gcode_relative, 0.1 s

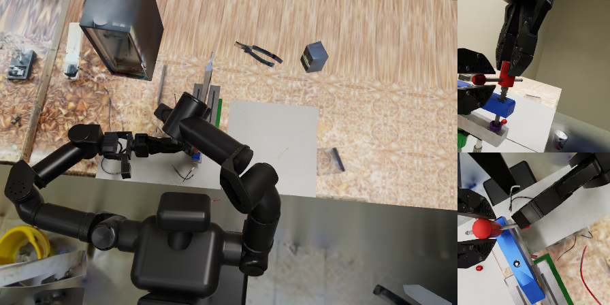R 335 21 221, 1 2 -100, 89 -45 0, 30. L 340 78 200, 16 -98 -11, -28 6 -96, 16. Camera -20 -146 1445, 28 3 -96, 13 -99 0

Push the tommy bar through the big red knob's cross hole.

T1 G91 G1 X0.0 Y0.0 Z0.0 A0.0 B0.0 C0.0 S0.0
T2 G91 G1 X1.1 Y0.0 Z0.5 A0.8 B3.2 C0.2 S0.0
